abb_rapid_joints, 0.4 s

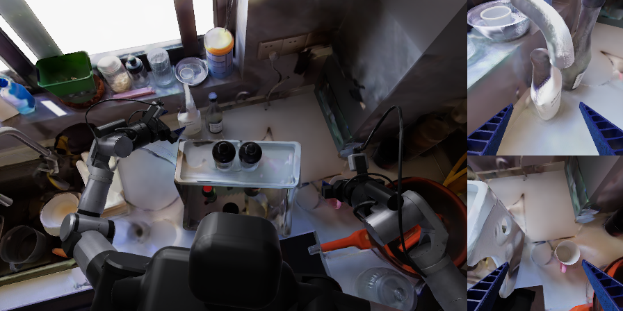R joints 43 -94 -71 -136 -97 65 -62, 347 -318 315, 59 16 -79, 24 -97 -1, 103. L joints -31 46 -4 -81 78 50 129, 573 244 153, 69 -52 -50, -61 -80 -1, 96. Camera 29 -17 1215, 37 2 -93, 10 -99 2
T_ROB_R: MoveAbsJ [43.0,-93.6,-70.8,-136.3,-96.7,65.0,-62.4], vmax, fine, tool0;
T_ROB_R: g_MoveTo 103.4;
T_ROB_L: MoveAbsJ [-30.9,45.9,-4.2,-81.3,77.7,50.2,128.6], vmax, fine, tool0;
T_ROB_L: g_MoveTo 95.7;

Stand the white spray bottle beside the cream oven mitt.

T_ROB_L: MoveAbsJ [-34.1,44.7,-5.3,-75.9,79.0,51.0,131.9], vmax, fine, tool0;
T_ROB_L: g_MoveTo 95.3;
